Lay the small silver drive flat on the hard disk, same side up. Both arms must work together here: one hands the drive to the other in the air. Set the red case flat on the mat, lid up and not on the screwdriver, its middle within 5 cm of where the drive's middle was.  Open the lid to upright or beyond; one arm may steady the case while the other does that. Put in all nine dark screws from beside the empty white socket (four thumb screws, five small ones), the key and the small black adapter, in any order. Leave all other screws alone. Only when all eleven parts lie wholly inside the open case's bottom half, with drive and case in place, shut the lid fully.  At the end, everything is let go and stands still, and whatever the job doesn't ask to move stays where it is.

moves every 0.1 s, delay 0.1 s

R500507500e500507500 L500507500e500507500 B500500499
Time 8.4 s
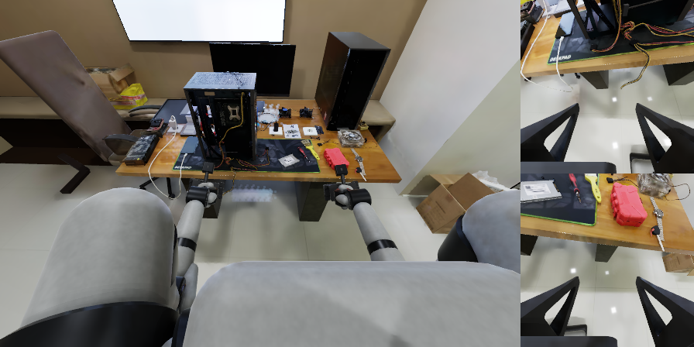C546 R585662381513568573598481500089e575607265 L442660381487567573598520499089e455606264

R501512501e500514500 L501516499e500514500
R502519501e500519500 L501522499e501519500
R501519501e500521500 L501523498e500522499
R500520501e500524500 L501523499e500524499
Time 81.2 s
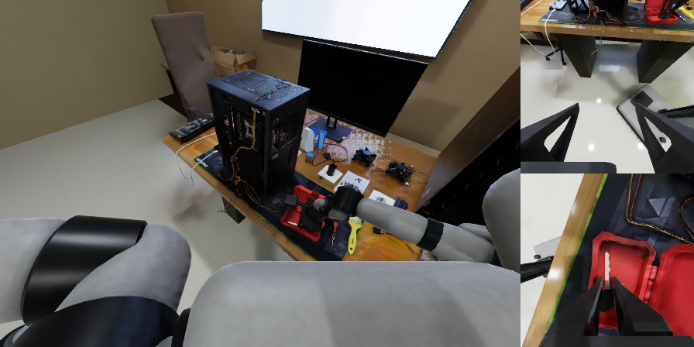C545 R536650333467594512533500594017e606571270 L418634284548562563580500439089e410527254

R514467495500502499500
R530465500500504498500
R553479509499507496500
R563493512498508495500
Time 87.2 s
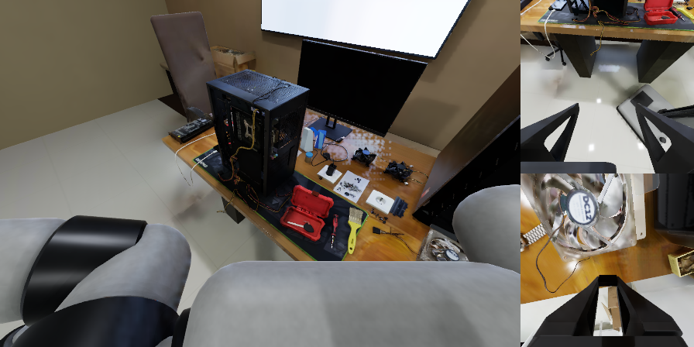C545 R668638287495600504586502551026e622520254 L418634284548562563580500439089e410527254

R442495537510493508500
R443500533510494508500
R447498535511495507500
R445498536511494507500
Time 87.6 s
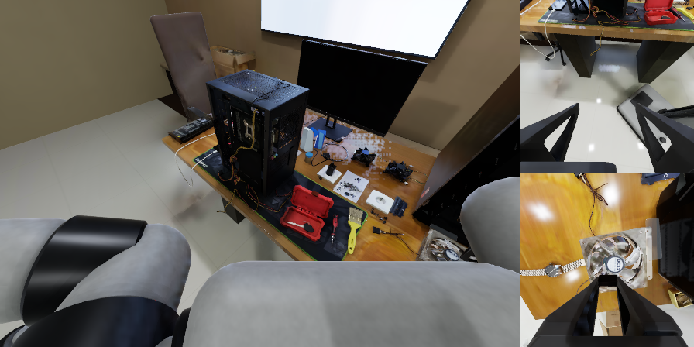C545 R648632299485598515581504559026e620512252 L418634284548562563580500439089e410527254

R443500536511494508500
R441501535510494509500
R442501535510494508500
R442500536511493508500
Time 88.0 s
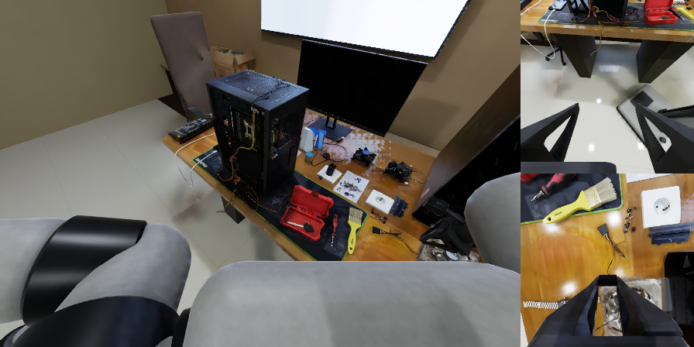C545 R623632313471592528575504566026e621514252 L418634284548562563580500439089e410527254

R440501533511493508500
R439500533511493508500
R436502527511493508500
R436504523511494508500
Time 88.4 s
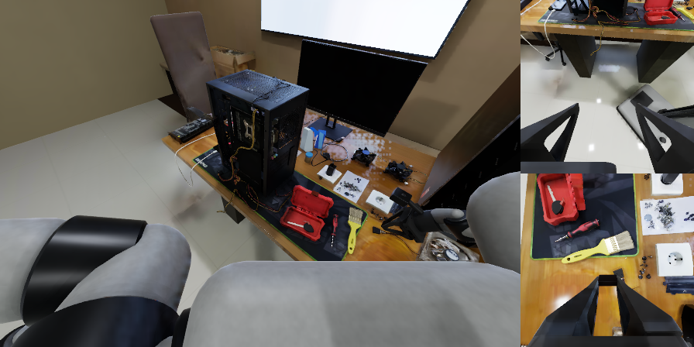C545 R599633325459583537568502573026e622522253 L418634284548562563580500439089e410527254

R434506516511494509500
R432508512510494509500
R432509510510494509500
R432509510510493509500
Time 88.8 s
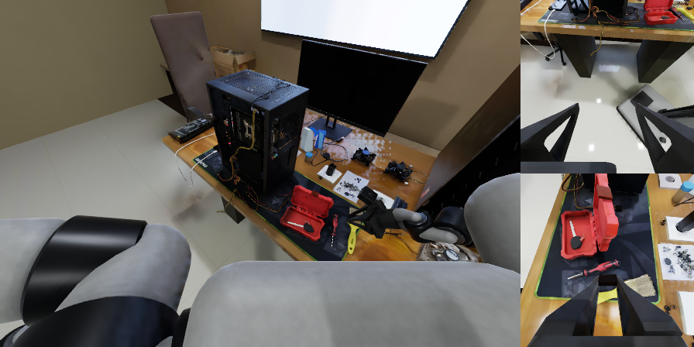C545 R574635331446572544561497579026e623536255 L418634284548562563580500439089e410527254

R432509508510494509500
R432508509510494509500
R436509508509495508500
R441509510509495507500
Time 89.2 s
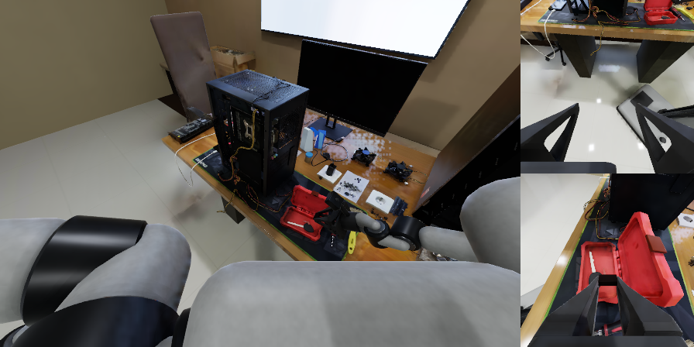C545 R546637334433558547554493584026e619555257 L418634284548562563580500439089e410527254

R459518511505498504500
R471524513502500503500
R483522511
R486518508
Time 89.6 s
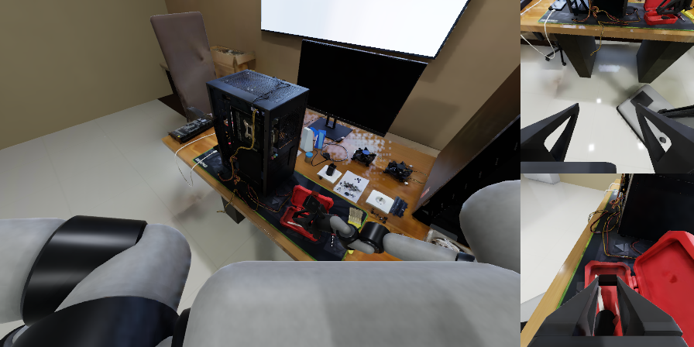C545 R532645338430551550552490585026e612571258 L418634284548562563580500439089e410527254

R492509505
R496502503
hold
hold
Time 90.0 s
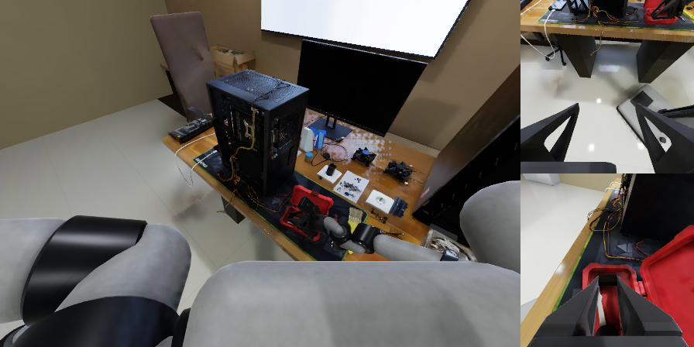C545 R529648340429550550552490585026e609575259 L418634284548562563580500439089e410527254

hold
hold
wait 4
R500501500500500500514
R500501500500500500509
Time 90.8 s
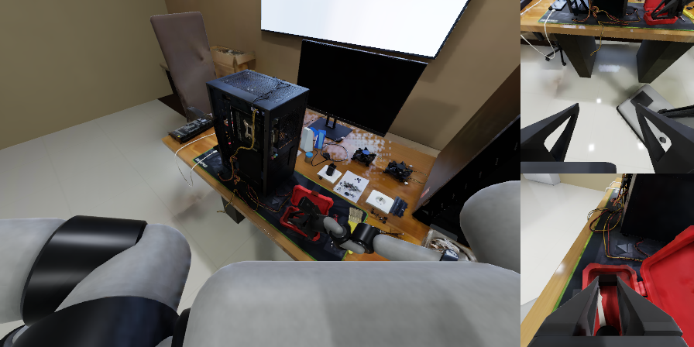C545 R529648340429551549552490585028e609576259 L418634284548562563580500439089e410527254

R501501500500500500505
R500502499
R500502499
R500502499
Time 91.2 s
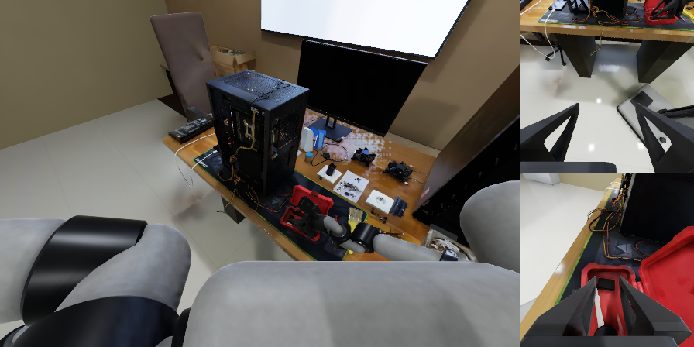C545 R529648340429550550552490585036e609575259 L418634284548562563580500439089e410527254

R508494494
R515487488
R531480485498501497495
R540477485496502494495
R556484489491505488492
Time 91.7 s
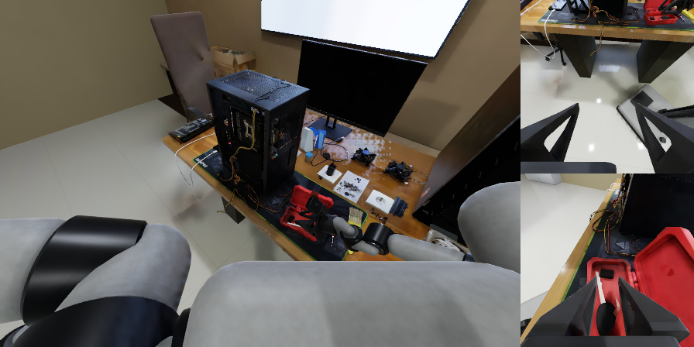C545 R536642335430553548552491585032e615566257 L418634284548562563580500439089e410527254

R566491494486507484492
R569492497485507482493
R566491497485507482500
R564493499485507483500
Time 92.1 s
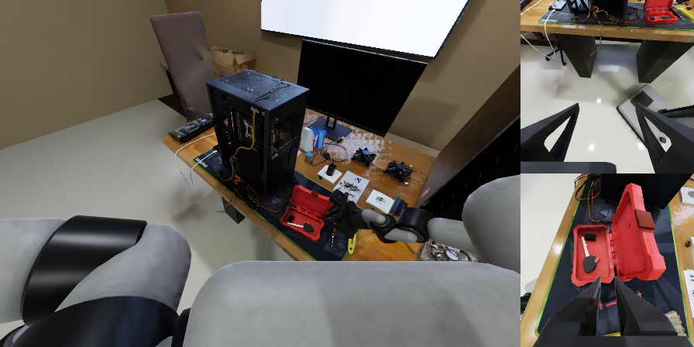C545 R560638332448575541558496581021e622546257 L418634284548562563580500439089e410527254

R564494502485507483500
R564496507485507483500
R566496513486507483500
R563497515486508484500
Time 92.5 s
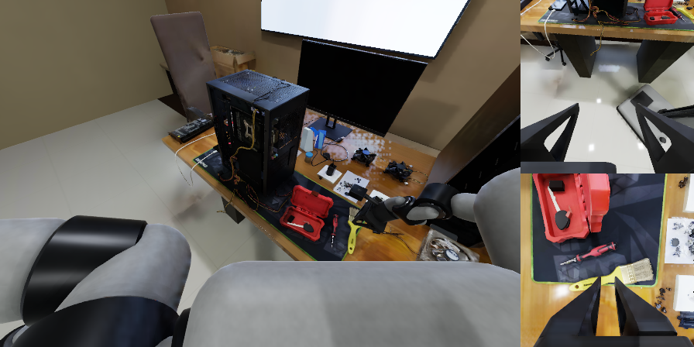C545 R582638330468591526564501577021e623536258 L418634284548562563580500439089e410527254

R556498515486507485500
R554501515487506486500
R551503516487506486500
R531513512493504492500
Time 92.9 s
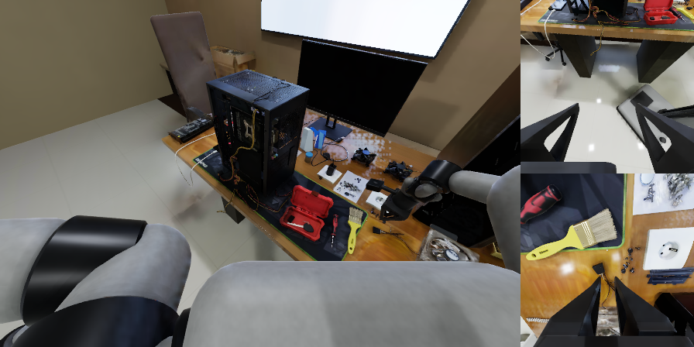C545 R612639335496600503573501569021e621540264 L418634284548562563580500439089e410527254

R508521512
R498517505
R497509501
R501501502
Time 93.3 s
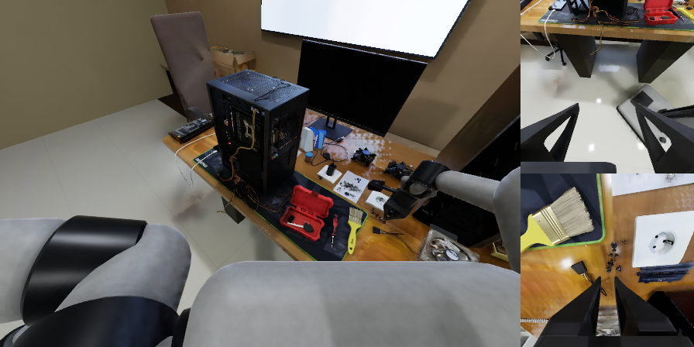C545 R617644338500600500574500567021e618547268 L418634284548562563580500439089e410527254

R502499503
R501499502
R501499502
R501499502
R500499502
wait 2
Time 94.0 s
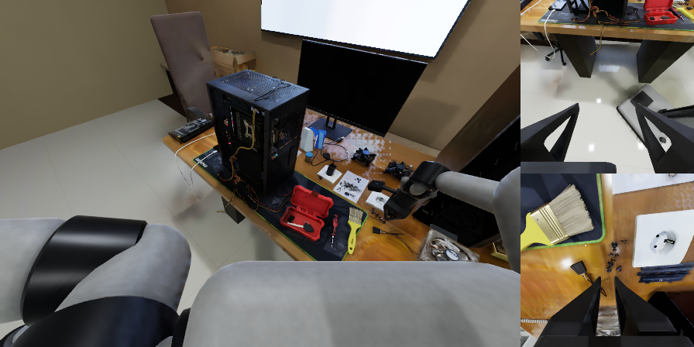C545 R617645338500600500574500567021e618547268 L418634284548562563580500439089e410527254

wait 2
R502509498
R504518497
R504522495
R500523495
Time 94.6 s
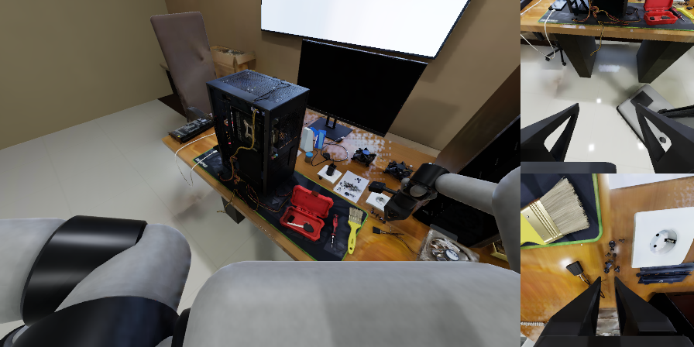C545 R619648338500600500574500567021e618549268 L418634284548562563580500439089e410527254

R499519499
R499517500
R499511500
R499506499
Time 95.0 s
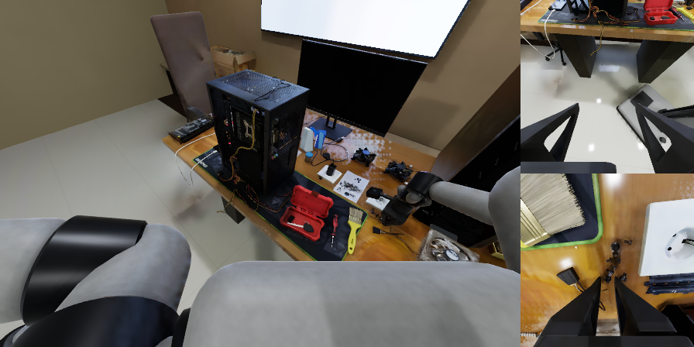C545 R619654337500600500574500567021e617553268 L418634284548562563580500439089e410527254

R499505499499500500495
R499505499499500500495
R498505499499500500493
R498504499500500500494
